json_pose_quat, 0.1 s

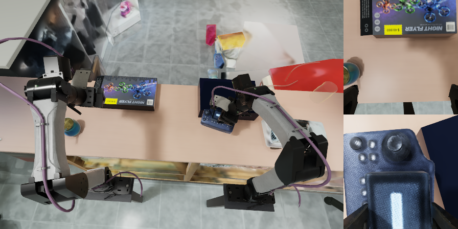R 311 -177 151, 12 32 -94, 95 -31 2, 57. L 272 351 307, 46 -2 -89, -1 -100 2, 90. Camera -86 30 909, 46 2 -89, 6 -100 1
{"right": {"position": [0.311, -0.177, 0.151], "rotation": [0.095, -0.796, -0.579, -0.148], "gripper": 0.057}, "left": {"position": [0.272, 0.351, 0.307], "rotation": [0.010, 0.972, -0.005, 0.236], "gripper": 0.090}}

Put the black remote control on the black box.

{"right": {"position": [0.343, -0.191, 0.155], "rotation": [0.093, -0.827, -0.537, -0.139], "gripper": 0.052}}
